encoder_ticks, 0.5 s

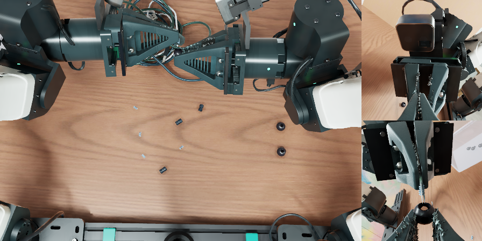R joints 21 95 27 60 -69 28, 252 1 187, 4 100 -4, 81 -6 -59, 14. L joints -15 89 29 54 70 -30, 270 19 216, 9 -100 -4, -82 -10 57, 2. Camera -8 -9 685, 32 2 -95, 3 -100 -1
2281,3132,2356,2732,1266,2371,14,1872,3062,2380,2667,2846,1705,2

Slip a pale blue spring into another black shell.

2281,3132,2356,2732,1266,2371,7,1869,3074,2358,2689,2846,1699,0
